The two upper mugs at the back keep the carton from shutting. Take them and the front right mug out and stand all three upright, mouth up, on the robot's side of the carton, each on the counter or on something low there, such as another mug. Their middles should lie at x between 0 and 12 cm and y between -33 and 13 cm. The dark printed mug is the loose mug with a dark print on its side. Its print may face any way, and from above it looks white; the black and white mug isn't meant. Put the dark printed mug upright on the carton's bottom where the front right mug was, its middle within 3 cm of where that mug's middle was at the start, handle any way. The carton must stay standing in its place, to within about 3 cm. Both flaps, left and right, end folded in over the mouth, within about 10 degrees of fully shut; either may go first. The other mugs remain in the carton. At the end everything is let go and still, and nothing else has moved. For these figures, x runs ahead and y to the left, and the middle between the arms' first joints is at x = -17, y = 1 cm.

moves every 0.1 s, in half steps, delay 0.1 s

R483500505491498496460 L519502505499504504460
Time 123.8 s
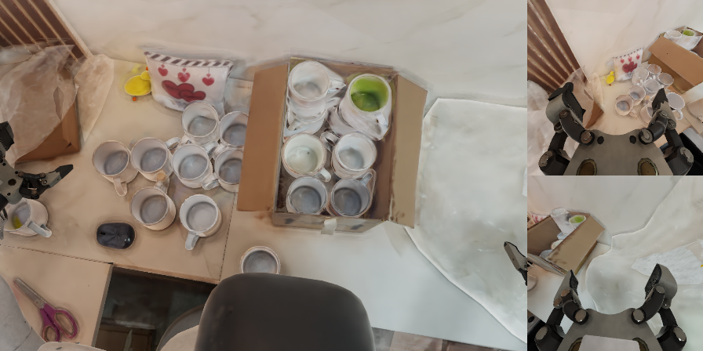C579 R619736274476526593597501525121e581758171 L405732311553526581584498446121e408753202

R463502509482496493460 L540506509496508509460
R451500511477492488460e548466461 L559506513494514511460e464482494
R449502511475492488460e563454454 L566506516494516513460e452476493
R445506512471490485460 L570514513491516516469
R443504513473490485470 L572512515491516516484
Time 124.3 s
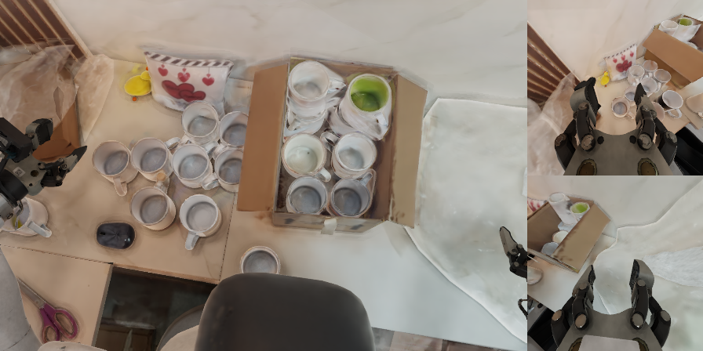C579 R610737276475543587596500528056e590751166 L417734314557534575579503439056e402751202

R445500512475490486485e577440488 L572508515493516516500
R446500514475492486495e588424490 L572506515494516513500e456474526
R445506510471490485500 L572508515492516514500e449468530
R443504511473488487500 L572514513491518516500
R445500512475490486500e585402533 L572510515493518516500
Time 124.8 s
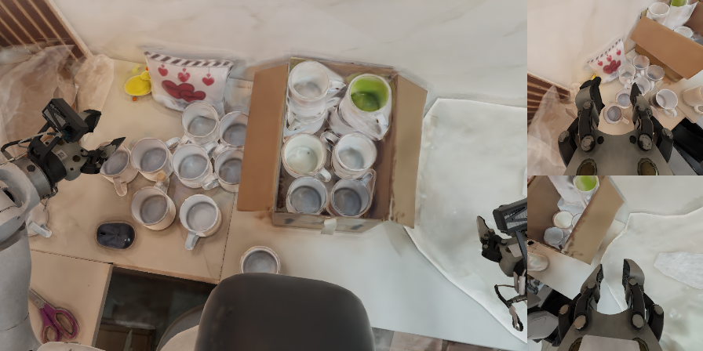C579 R597738280475565572594499534034e608736167 L435736318561547564569507428047e394745210

R445498512475490486500e587380539 L570508517495516515500
R445504510470488483500 L568506516495516515500e469466561
R447504512473490485500 L568506516493516516500e467460565
R454502515475492484500 L568508516493516516500
R456502512475492484500 L570508515493516516500
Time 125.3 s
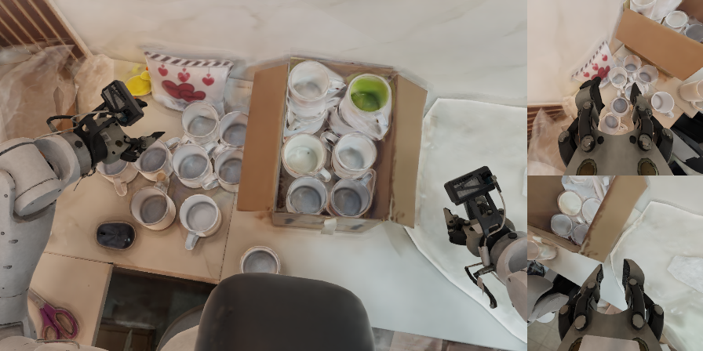C579 R582738283477581553591500540034e625706179 L452739322562559552557511419047e388738225

R459504512474492480500 L568508518493516516500
R459508512472492481500 L568506518495516515500e501460579
R457514510472490483500 L568504518494516513500e506458578
R456518512475492484500 L566506516495516515500
R454522513475492486500 L568506518493516516500
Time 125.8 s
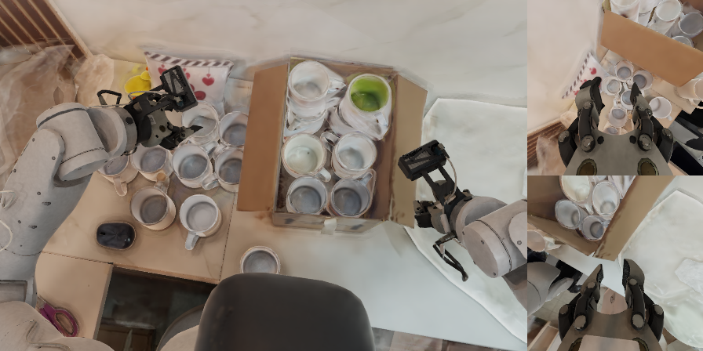C579 R570739286484593532589500546034e623667201 L469741326560570539544512411047e390731244

R452524513475492488500 L574504517492516514500e541470578
R454526513477494488500 L574502517494516513500e540462574
R455528510477494488500 L568504518494516513500
R457534510480492490500 L572504515494516513500
R457536510480494492500 L572504515492516514500
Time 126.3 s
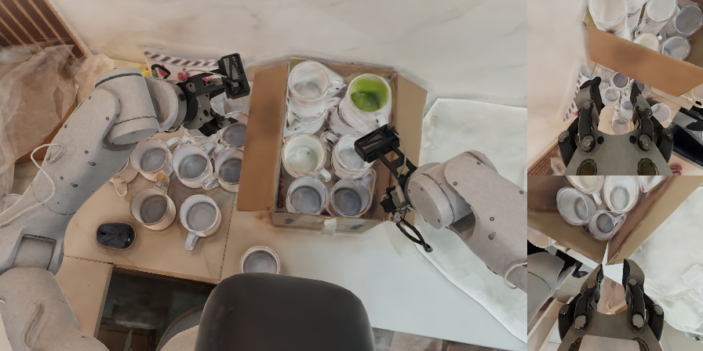C579 R558745289492599512586501551034e609656223 L487744330554580526530511405047e402725262

R461540507480494492500 L572504517492516514500e558452560
R463542509484494493500 L572504517494514513500e555442557
R467546506485496495500 L566504518495514517500
R469548506487496494500 L570506513493516516500
R471550506489496494500 L570504515492516514500
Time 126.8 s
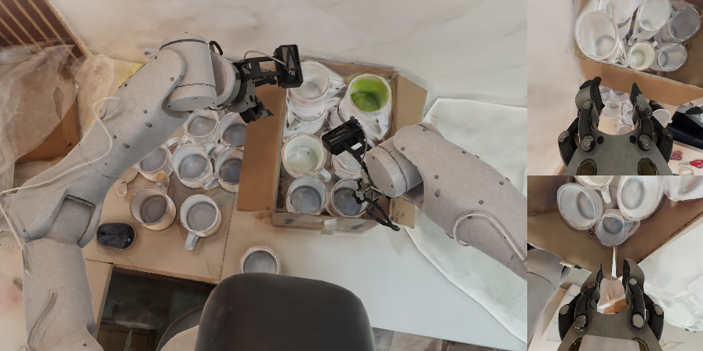C579 R550755291497600497584504554034e598658239 L504746334546588513515507401047e419715276

R474548501489496496500 L566504514494514513500e579440532
R484532499493498497500 L542502508498508509500e543446523
R488526500496500499500 L530502511498508509500
R488526502496500499500 L535504512496508509500
R488526500 L540502507498508509500
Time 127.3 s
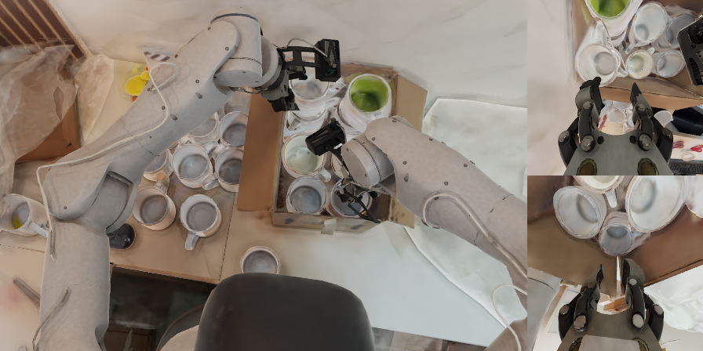C579 R545764292501600491583505555034e591662247 L516747337539592505505503400047e435705282

R490522500496498499500 L529502505497506507500e540456507
R492520501 L521502504497504505500e531454504
R492518501 L512500510501504506500
R494516499498500498500 L515500505501504504500
R496514501 L515500503499504504500
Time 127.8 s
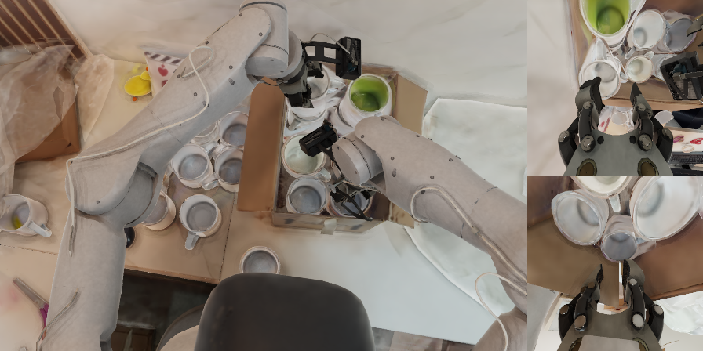C579 R543769292501599489583505555034e588665250 L523748338535594501500501400047e446697283

R496512501 L513500504e526470499
R496512501498500498500 L514500501e522468498
R496514501 L507500507501502506500
R498510498 L507500503
R500504498 L504500499
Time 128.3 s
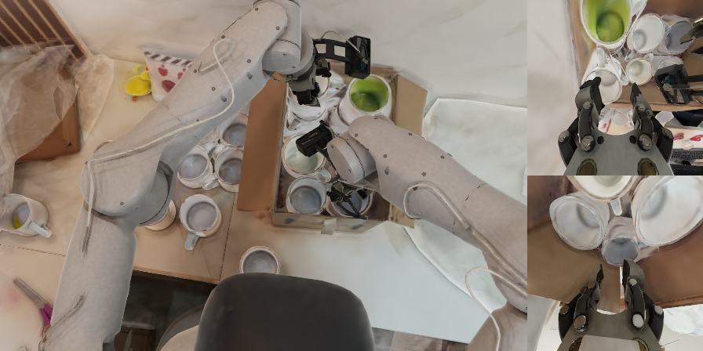C579 R542771293502599487583505555034e586667252 L526748339532595499498500400047e452692282

hold
hold
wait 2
R500506498 L496504501
R497510496 L494508501
R497512493 L494512499
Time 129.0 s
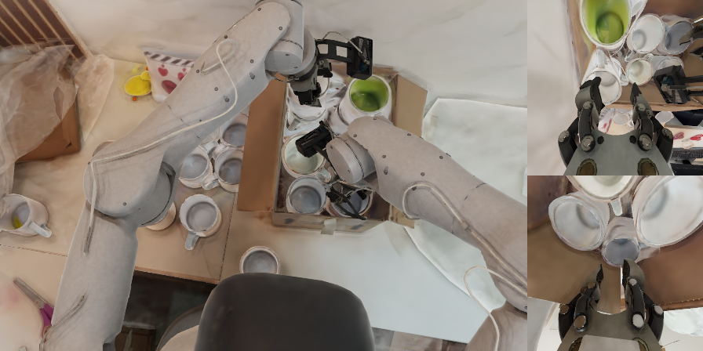C579 R542772292502599487583505555034e586667252 L526748339532595499497500400047e452692282

R499508492 L496510499
R499506492 L498510500e494488501
R499508494 L498512500e494486501
R499512492 L491512504
R499508492 L496506501
